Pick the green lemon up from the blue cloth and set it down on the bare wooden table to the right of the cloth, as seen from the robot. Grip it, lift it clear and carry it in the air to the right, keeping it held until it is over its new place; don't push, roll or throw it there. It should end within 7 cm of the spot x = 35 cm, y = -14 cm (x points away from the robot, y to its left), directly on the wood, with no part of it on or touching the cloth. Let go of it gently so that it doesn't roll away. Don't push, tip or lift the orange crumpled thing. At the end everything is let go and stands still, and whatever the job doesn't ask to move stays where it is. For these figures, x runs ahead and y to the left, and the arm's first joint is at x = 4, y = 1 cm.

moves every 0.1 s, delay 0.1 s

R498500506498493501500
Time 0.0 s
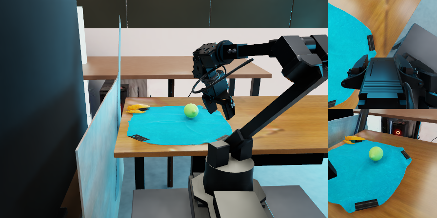C520 R536567428539590521442507581056

R496499515496487502500
R493499523496486503500
R493499529496487503500
R492499534495487503500
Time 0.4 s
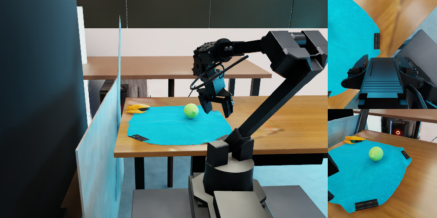C520 R534567432533592522425511565056

R492499537495487503500
R491500538495487503500
R492500538495487502500
R492501538495486502500
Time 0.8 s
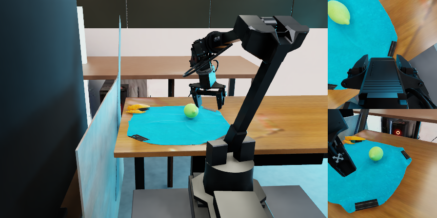C520 R529567444524595521411513544056

R492501538495486503500
R491502539495486503500
R493502539495487502500
R493505538494487502500
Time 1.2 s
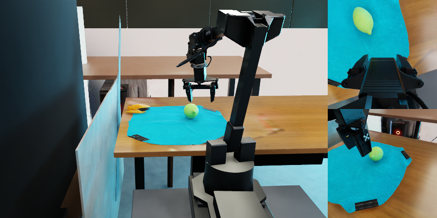C520 R525567457515597518402512519056

R494507536494487502500
R498506524496493501500
R499507520497494501500
R498507520496491502500
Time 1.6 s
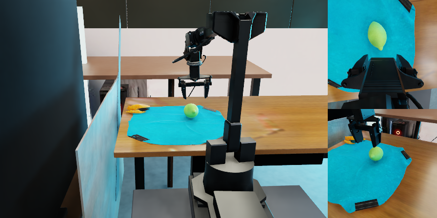C520 R522568468510598514401510499056

R499508519496493502500
R501508516496494501500
R501507513497493501500
R502507512497494501500
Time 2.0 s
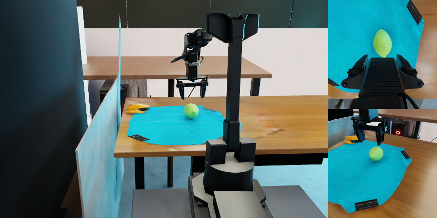C520 R520570473506599510402507484056

R502506511497496501500
R503504509
R503505507498497501500
R503505508498494501500
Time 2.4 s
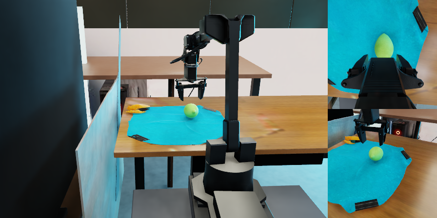C520 R519572475503600507404505473056

R503506509497493501500
R503505508497495501500
R504503507
R505501505
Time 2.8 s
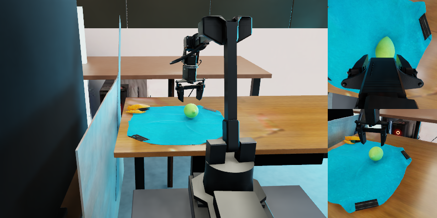C520 R519574476502600503407503463056

R504501504
R504500504
R504500504
R503501503
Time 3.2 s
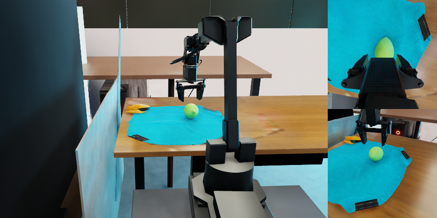C520 R520574477502600504407503464056

R501501501
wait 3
R501508500
R501514499
R502519499
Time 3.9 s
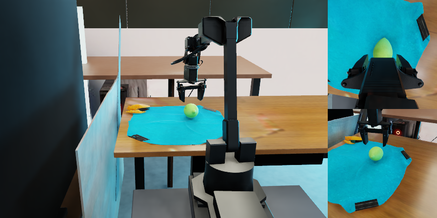C520 R520575478501600504406503465056

R502518498
R500516498
R500510498
R500508498
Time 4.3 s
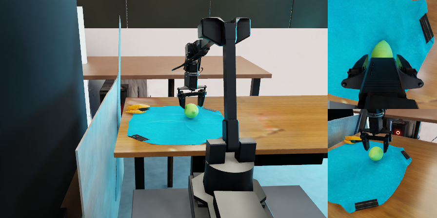C520 R521580477502600504406503465056

R500509499
R500511499
R500510499
R500509499
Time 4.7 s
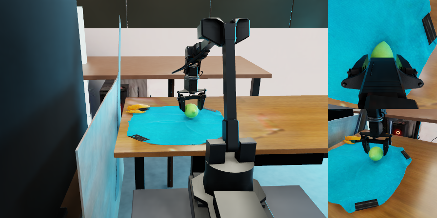C520 R521583477502600504406503465056

R500508499
R500505499500500500460
R500504499500500500460
R500502499500500500460
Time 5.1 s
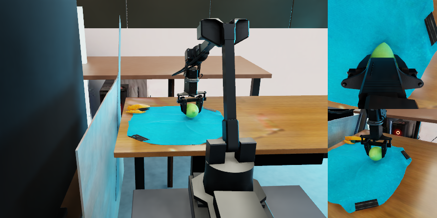C520 R521585477501600504406503465044

R500502499500500500460
R500502499500500500460
R500502499
R500502499
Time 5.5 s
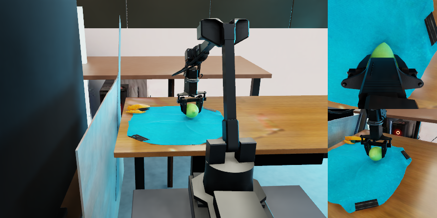C520 R521585477501600504406503465044

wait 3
R500489500
R501478500
R513466498
R525459496
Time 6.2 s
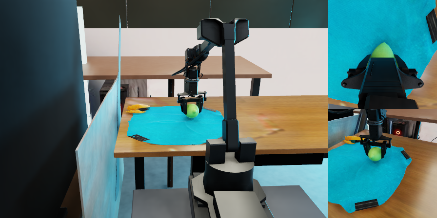C520 R522582475502600499407502464044

R535467498503501500490
R538481497503501500490
R537491494
R537493493
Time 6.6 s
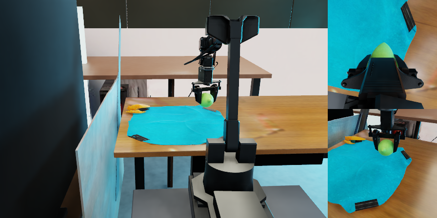C520 R534575475502600502407502464044

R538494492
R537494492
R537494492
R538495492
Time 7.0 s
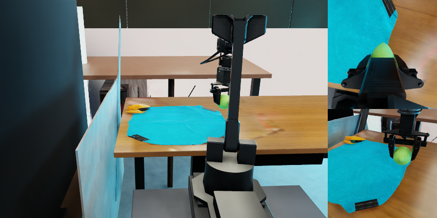C520 R548574472501600502407502464038

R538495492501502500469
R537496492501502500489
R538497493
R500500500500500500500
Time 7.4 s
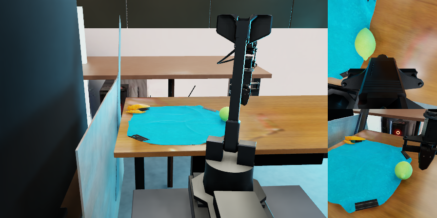C520 R562574468501600502407501464000

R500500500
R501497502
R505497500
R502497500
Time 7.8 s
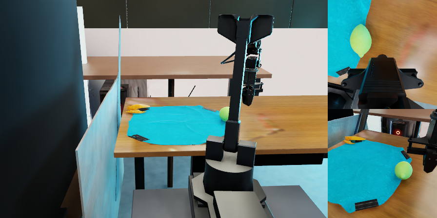C520 R563574468500600503407501464000

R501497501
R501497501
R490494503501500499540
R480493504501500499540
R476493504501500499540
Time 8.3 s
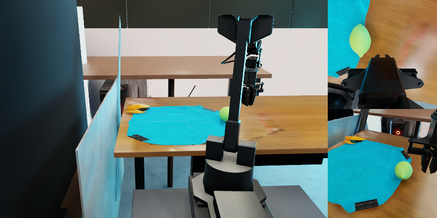C520 R562574468500600502406501465020

R476495504500499499525
R481495503501500499512
R485496502
R489496501
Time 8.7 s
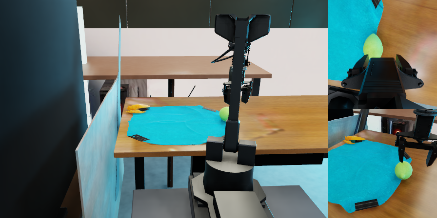C520 R554573470500600503406501466055

R492499500
R493502500
R494503500
R494503500
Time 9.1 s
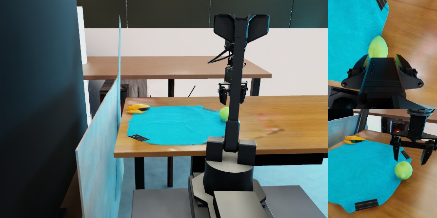C520 R551574470500600503406501465055

R494503501
R496502500
R498501500
hold
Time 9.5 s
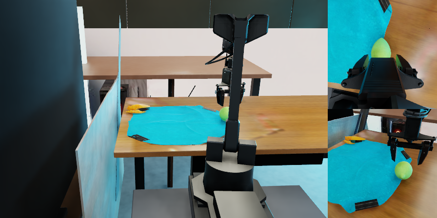C520 R550575470500600503406501465055

hold
hold
hold
hold
hold
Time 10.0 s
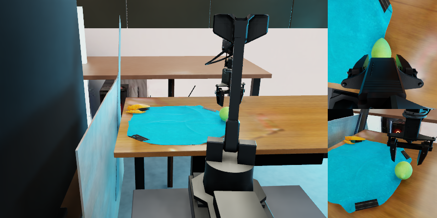C520 R549575470500600503406501465055

hold
hold
hold
R499506500
R498512501
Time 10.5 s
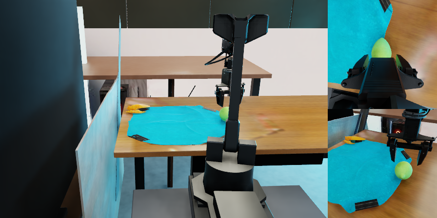C520 R549575470501600503406502465055

R497516500
R498515500
R499513500
R500510499
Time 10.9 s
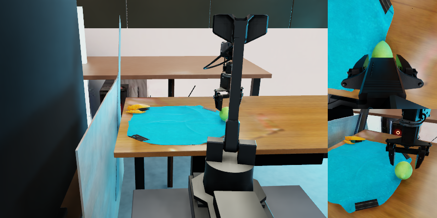C520 R549579471501600506406503465055

R500508499
R500509499
R500510499
R500509499
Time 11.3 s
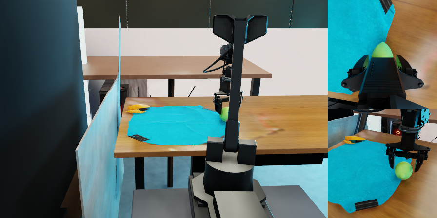C520 R549582471501600506406503466055

R500508500
R500508500
R500506499499500500460
R500504499499500500460
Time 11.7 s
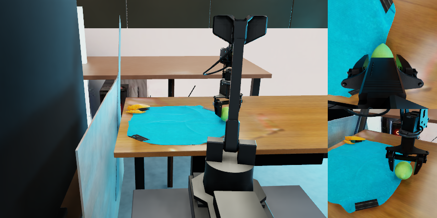C520 R549584471501600505406503466050

R500502500499500500460
R500502500499500500460
R500502500499500500460
hold
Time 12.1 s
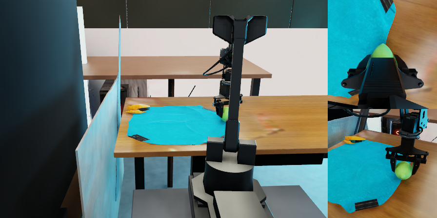C520 R549585471501600505406503466044

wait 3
R501488500
R501476500
R515466497
R530459498
R539469497504501500490
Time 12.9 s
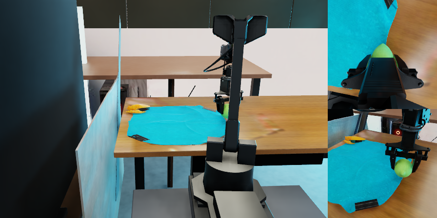C520 R550579469500600499407500464044

R543484495504502500490
R540492493
R525494496
R521503497
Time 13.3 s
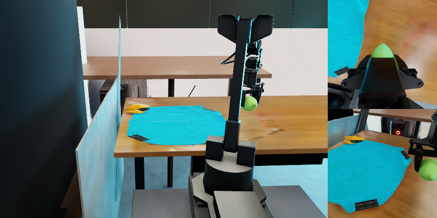C520 R565574467502600503407503464044

R521510497
R521513497
R515507498
R507508499
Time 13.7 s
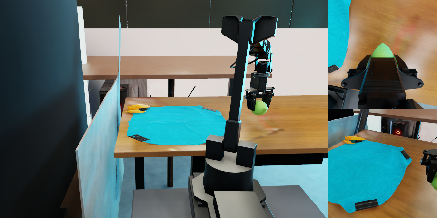C520 R572578466502600503407503464044

R503510501
R502511499
R502508499
R502506499
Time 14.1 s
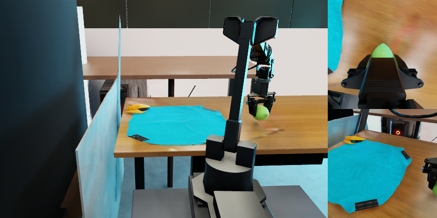C520 R573582466502600503407503464044

R502503500
R501503500
R501504500
R501505499
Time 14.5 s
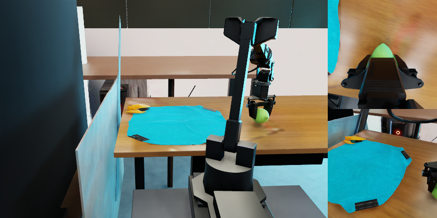C520 R574584466502600503407503464044

R501504500
hold
hold
hold
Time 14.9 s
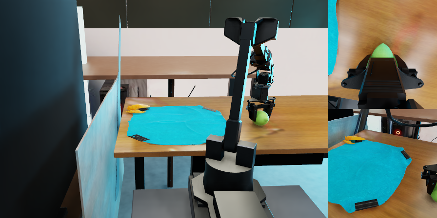C520 R574586466502600503407503464044

hold
R501499500501501500514
R500500500500500500512
R501499500501500500510
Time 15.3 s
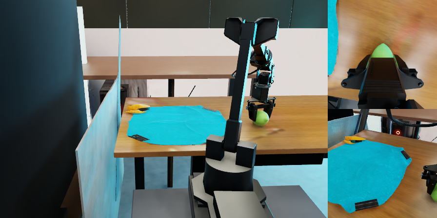C520 R574586466502600504407503465049

hold
hold
hold
hold
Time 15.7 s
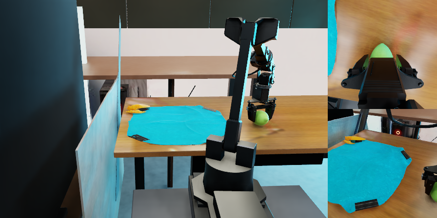C520 R574586466502600504406503465055

R499491500
R500483500
R499473500
R500463502
R501463502
R501469501
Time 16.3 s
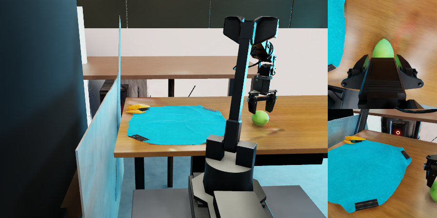C520 R573578466500600502407501464055

R501481501
R500491501
R500496500
R501496500
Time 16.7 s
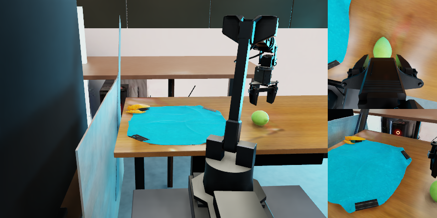C520 R574572466501600503407502464055

R500496500
R500497500
R500497500
R500498500
hold
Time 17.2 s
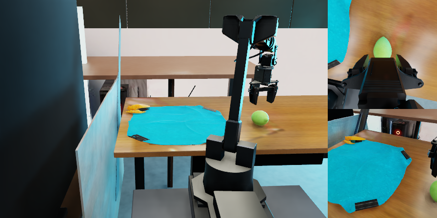C520 R574572466501600503407502464055

hold
hold
hold
hold
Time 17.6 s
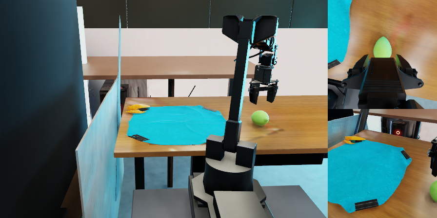C520 R574571466501600503407502464055

hold
hold
hold
hold
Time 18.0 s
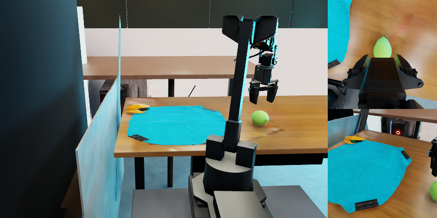C520 R574571466501600503407502464055

hold
hold
hold
hold
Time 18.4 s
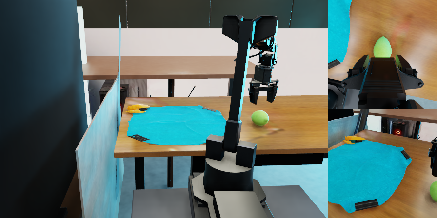C520 R574571466501600503407502464055

done
